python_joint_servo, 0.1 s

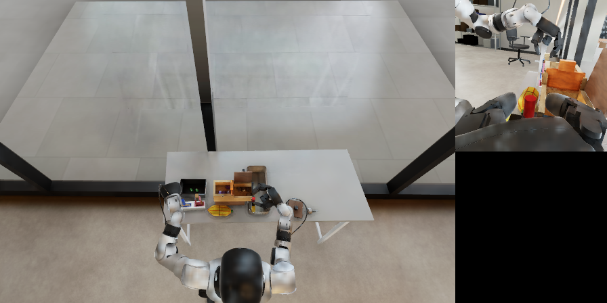R joints -25 -6 -14 14 -16 13 40, 342 -61 123, -20 98 -6, 97 21 10, 34, tips -21 78 124, -20 120 117, -53 60 56. L joints -24 49 -12 -4 51 39 -50, 325 274 115, -7 -7 -100, 98 18 -8, 37, tips 3 60 128, 3 105 132, 42 40 58. Camera -97 22 1204, 53 4 -85, 5 -100 -1
right.servo_j([-0.428, -0.111, -0.242, 0.252, -0.271, 0.232, 0.700])
right.gripper.move(0.034)
right.move_thumb(-0.021, 0.078, 0.124)
right.move_index(-0.020, 0.120, 0.117)
right.move_middle(-0.053, 0.060, 0.056)
left.servo_j([-0.427, 0.861, -0.210, -0.070, 0.898, 0.680, -0.881])
left.gripper.move(0.037)
left.move_thumb(0.003, 0.060, 0.128)
left.move_index(0.003, 0.105, 0.132)
left.move_middle(0.042, 0.040, 0.058)

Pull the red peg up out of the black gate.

right.servo_j([-0.418, -0.103, -0.228, 0.263, -0.282, 0.220, 0.685])
right.gripper.move(0.031)
left.gripper.move(0.036)
left.move_index(0.003, 0.104, 0.132)
